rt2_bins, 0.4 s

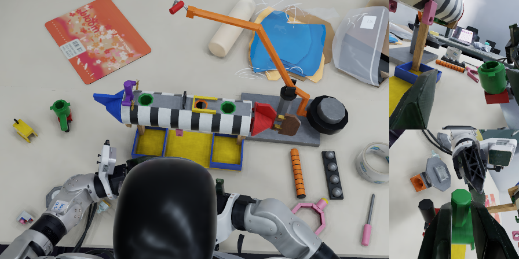R 179 -3 125, 28 89 -35, 57 13 81, 15. L 245 55 118, 21 -96 19, -93 -13 34, 66. Camera -101 -28 893, 50 1 -87, 3 -100 0

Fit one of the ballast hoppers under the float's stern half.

0 128 128 128 128 128 128 227 149 131 130 104 163 119 50
